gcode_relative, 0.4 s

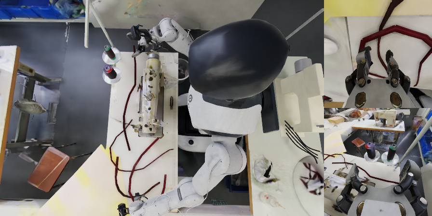R 456 -342 360, 92 28 -28, 29 -96 0, 120. L 402 580 36, 13 4 -99, 24 -97 -1, 40. Camera 250 168 1202, 0 -18 -98, -100 -2 0

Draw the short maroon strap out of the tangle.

T2 G91 G1 X-0.5 Y0.1 Z-18.4 A0.0 B0.0 C0.0 S40.4
